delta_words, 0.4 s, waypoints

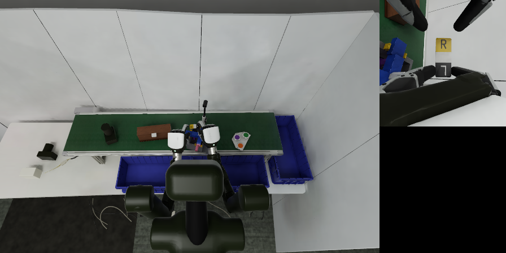R 27 1040 610, -50 40 76, -2 -89 45, 23, tips -5 125 170, -7 168 176, -15 118 112, -34 121 109, -54 124 107. L -32 1030 578, 44 43 79, -4 -87 49, 35, tips 6 125 168, 8 180 172, 20 125 109, 38 127 108, 58 129 106. Camera 1270, -2 86 51, 100 2 0

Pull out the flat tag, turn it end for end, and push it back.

R down 1 tipaway 0 close 23t500500500i500500500l500500500 L right 11 down 5 away 16 cw 1 open 7t500501500i500499500
